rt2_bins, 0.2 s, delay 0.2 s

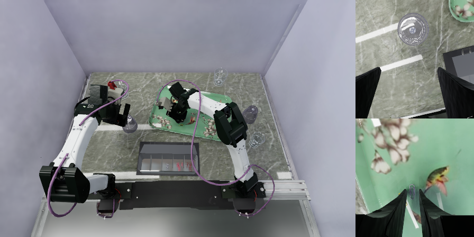R 368 -8 25, 9 38 -92, 97 -25 0, 18. L 290 276 168, 54 -16 -83, -29 -96 -1, 86. Camera -178 6 948, 52 -1 -86, -1 -100 1

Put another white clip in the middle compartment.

0 128 128 128 128 128 128 202 128 128 128 128 128 128 0
